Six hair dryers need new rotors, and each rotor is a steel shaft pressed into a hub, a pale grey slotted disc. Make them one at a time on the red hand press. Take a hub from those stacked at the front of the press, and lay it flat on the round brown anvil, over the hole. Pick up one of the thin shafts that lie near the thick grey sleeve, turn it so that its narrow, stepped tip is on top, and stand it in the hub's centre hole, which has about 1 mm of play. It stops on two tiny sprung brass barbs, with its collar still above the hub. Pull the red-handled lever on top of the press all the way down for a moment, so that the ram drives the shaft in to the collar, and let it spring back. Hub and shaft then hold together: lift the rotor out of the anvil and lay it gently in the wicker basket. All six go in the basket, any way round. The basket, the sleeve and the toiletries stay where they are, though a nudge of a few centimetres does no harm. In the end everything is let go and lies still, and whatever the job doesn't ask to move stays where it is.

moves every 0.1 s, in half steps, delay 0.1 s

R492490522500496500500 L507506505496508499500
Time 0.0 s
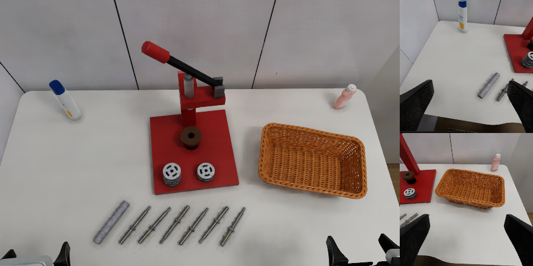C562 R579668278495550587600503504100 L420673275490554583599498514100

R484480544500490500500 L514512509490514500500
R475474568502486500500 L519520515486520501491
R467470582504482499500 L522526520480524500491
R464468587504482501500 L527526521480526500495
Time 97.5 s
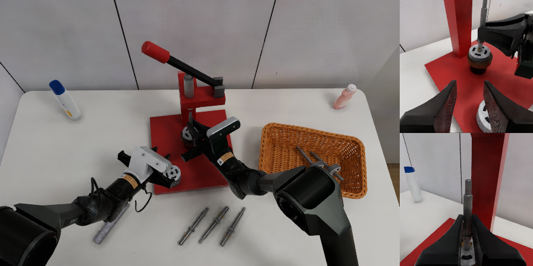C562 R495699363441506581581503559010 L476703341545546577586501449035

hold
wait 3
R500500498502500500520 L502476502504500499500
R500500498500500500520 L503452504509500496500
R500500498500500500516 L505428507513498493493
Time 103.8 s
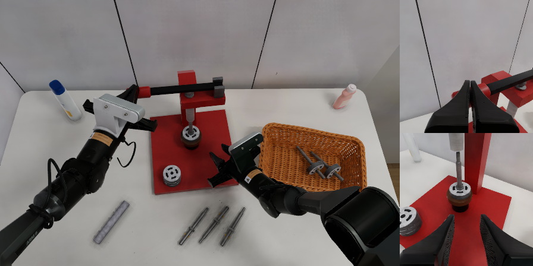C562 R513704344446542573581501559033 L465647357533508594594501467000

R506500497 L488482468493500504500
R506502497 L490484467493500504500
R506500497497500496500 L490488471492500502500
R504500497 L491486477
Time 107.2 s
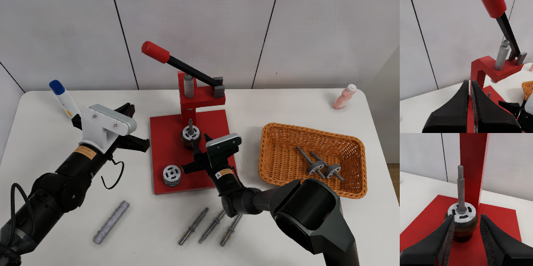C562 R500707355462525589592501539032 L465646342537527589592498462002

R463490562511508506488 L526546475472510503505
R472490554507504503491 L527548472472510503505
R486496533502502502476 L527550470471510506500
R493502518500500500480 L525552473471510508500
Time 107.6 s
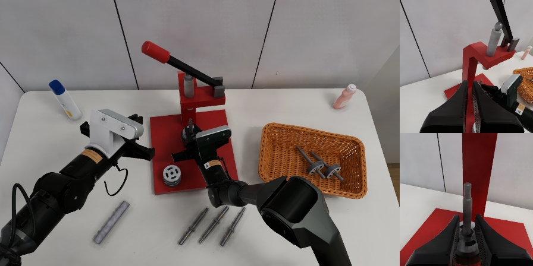C562 R494705364465519592593501536015 L469652338542538582590493458005

R498504509500500500490 L525554473471510508500
R500504508502500500490 L525558473469510510500
R499480506500500500490 L528562474467510510505
R499456506 L528564474467508510505
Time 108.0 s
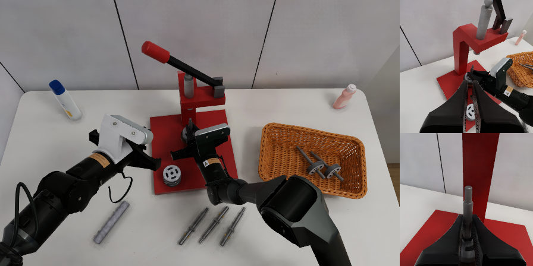C562 R494705364465519592593501536010 L473658333545550574588491453006

R501430504 L525564473468508512500
R499404504 L523562473468508512500
R508408500507502503490 L523562473468508512500
R518420498509502504490 L523562473470508514500
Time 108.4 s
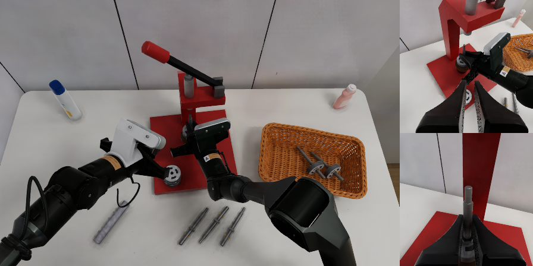C562 R494699364465523591593501536010 L477666328545563563586488450009

R544446497509502504490 L523558473472506514505
R569466499507500503490 L519554474472504514505
R571472500507500503490 L515546481478504512500
R572466502509500506490 L513544481480504512500
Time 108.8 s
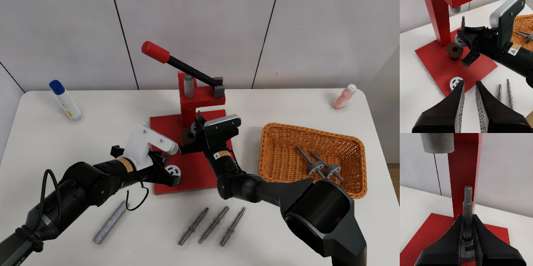C562 R503696363466525591594500535010 L481672324544573552585486448014

R574460502511498506490 L513544483480504512500
R578458501514498507490 L513546481478504512500
R553458502514498507490 L506536487483502509500
R547448513509498504490 L507538484484502511500
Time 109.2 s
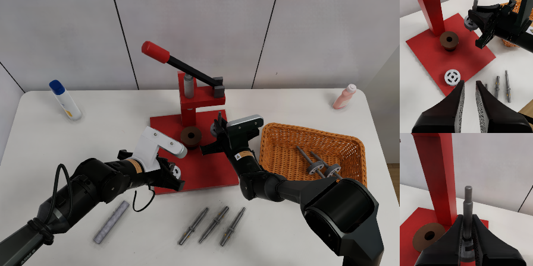C562 R516696363467526591594500534010 L484677321542579544584485447014

R549434523505498503490 L509538484482502512500
R557428530500498500490 L513544481480502514500
R560424535493500497490 L512546479481504516505
R552418537486500493490 L512548479481504516505
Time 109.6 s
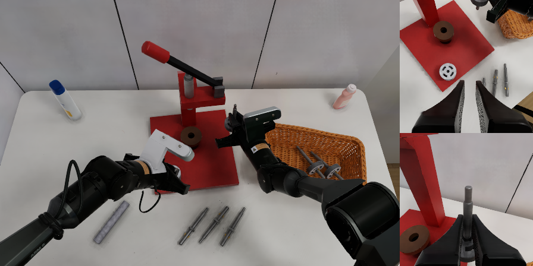C562 R526691366468529590594500534010 L486681318539584537583485447015

R544410538486500491490 L510546480481504516500
R552416528479500488490 L512550477477504519500
R565428518474500483490 L515554473476504521500
R572452504469500480490 L517558470476504523500
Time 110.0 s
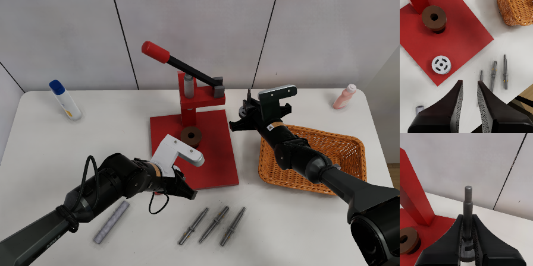C562 R535682371471544585595500532010 L489686315534590528582486445018

R572470494468502480490 L516560468476504525500
R568488483466500480490 L516560468476504525505
R565496479464500481490 L514560469477506527505
R564502473464500483490 L514560469477506527505
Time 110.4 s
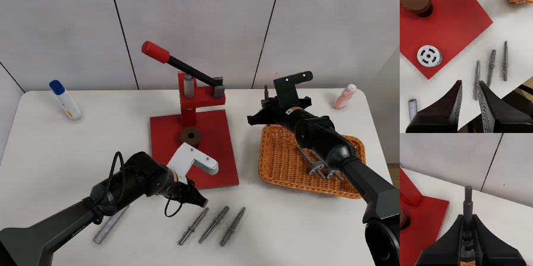C562 R547682368478566572595497532010 L493694310525595517582488444022

R563506469464502485490 L514558469477504529500
R562512465464502485490 L512558469479504529500
R562516461462502483490 L512558469480504531500
R559520458460502485490 L510560469481504530500
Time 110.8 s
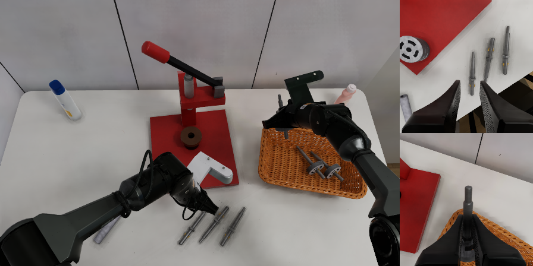C562 R557686361485583554595497532010 L498701305514599506581492442025

R555522459462502485490 L507558472483504530500
R541514471473500489490 L500546478486502523500
R534508475480500492490 L495540485489500518500
R531502480482500493490 L492534491493500516500
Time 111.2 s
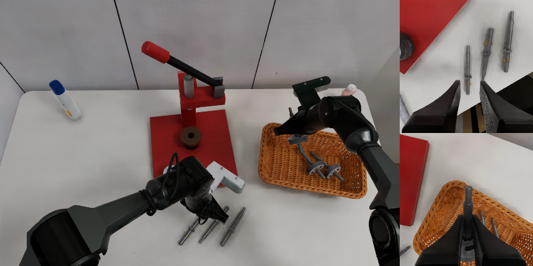C562 R565691354491593535595498531010 L501708302504600498580496440025

R529500480484502493490 L493532493493500516500
R526500485486502493490 L491530494494500513500
R520498490491500494490 L488526492494498513500
R517496493491500496490 L489526494496498511500
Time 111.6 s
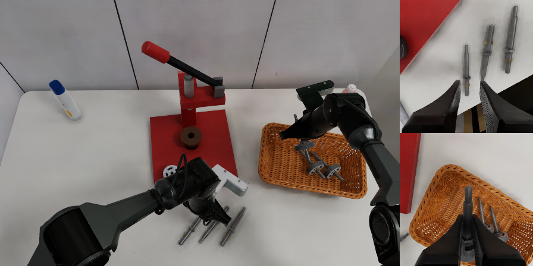C562 R569692349493597525595499531010 L502711301500600496579498439025

R517496495493500497490 L489526494496498511500
R517496493493500495490 L489528496494500511500
R517496493493500495490 L491530496494500511500
R515496493493502495490 L489530496496500511500
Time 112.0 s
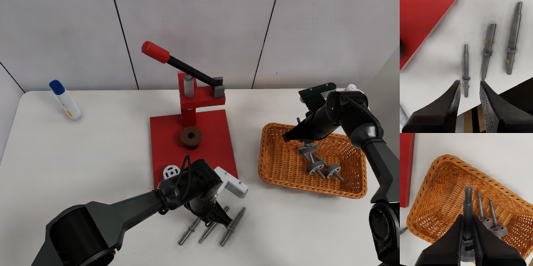C562 R571693347494598519595500531010 L502714301498600495579498439025

R512494498 L487524496496500511500
R511494502 L487516496498500511500
R507492505 L487514496498498509500
R507492507 L487512496498498509500
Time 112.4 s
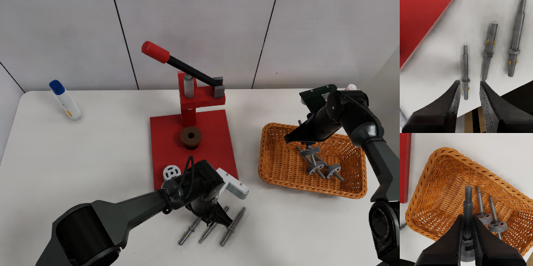C562 R572693346495599516595500531010 L502716300496600494579499439025

R505492507 L487512496498498509500
R505492507 L485512497498498509500
R505494505 L487510496497500507500
R503496504 L491506498
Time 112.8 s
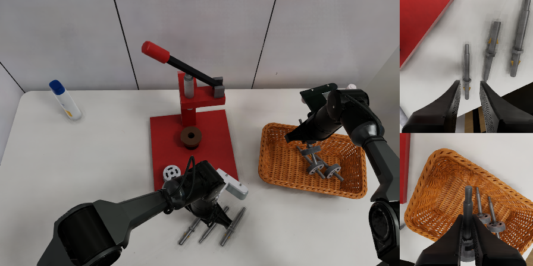C562 R572693346496598517595499531010 L501717300494600494579501439025

L496504499
hold
hold
hold
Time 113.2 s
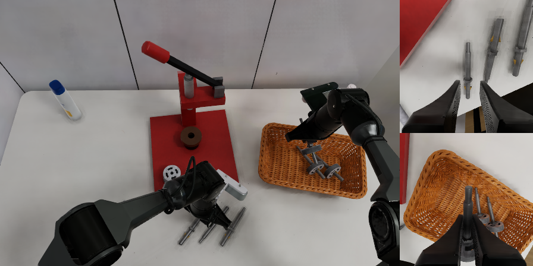C562 R573692347496598517595498530010 L501717300493599493579501439025

hold
R500522500 L496518499
R500544500 L493536497
R498572500 L491552498
R498590498 L494560499
R498584500 L496554501
R498582500 L498548500
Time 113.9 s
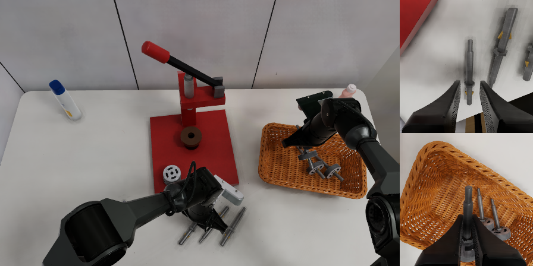C562 R572703346496599516595498530010 L499725298491599492579502439025

R498584502 L498542502502502498500
R498562502 L500530502
R498554500 L501520504
R498548500 L501514504
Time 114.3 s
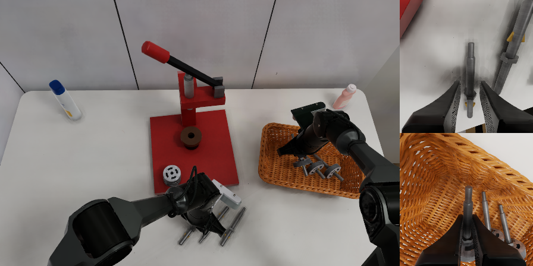C562 R572714346497599516595498530010 L498731298491599492579502439025

R498540500 L501508504500500498490
R500532498 L500506502500500498490
R500518498500500502514 L500504502500500498479
R500510498 L503502504502500498483
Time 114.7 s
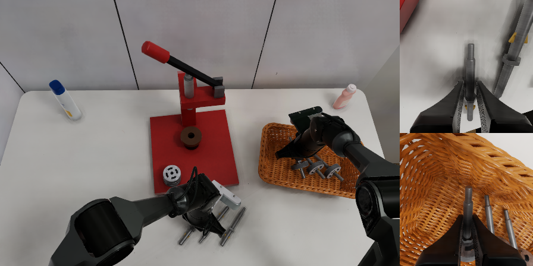C562 R572720347497599517595498530011 L498732298491599492579502439013

R497506496500500502496 L501502504502500498490
R497506496500498502489 L501502504502500498490
R497506496 L501502504502500498490
R497508494
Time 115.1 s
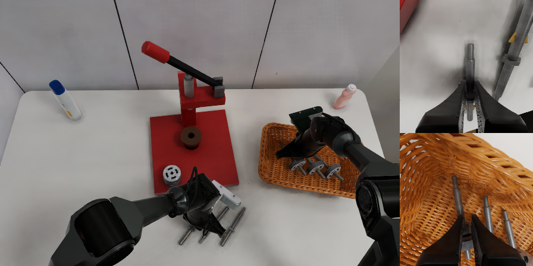C562 R573720347497598517595498530010 L498732298491599492579502439010

R497506494
R499504494
R499496496498502500518
R500488498498500500518
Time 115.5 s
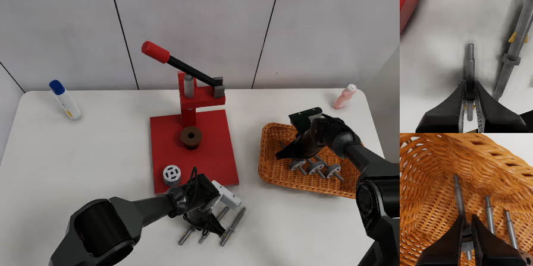C562 R572721347496598517595499531014 L498732298491599492579502438010

R500462498500500500510 L503480504
R498438500 L505456505
R491408508504500501500 L504424509503500495490
R484390511508498500500 L507394515505500493490
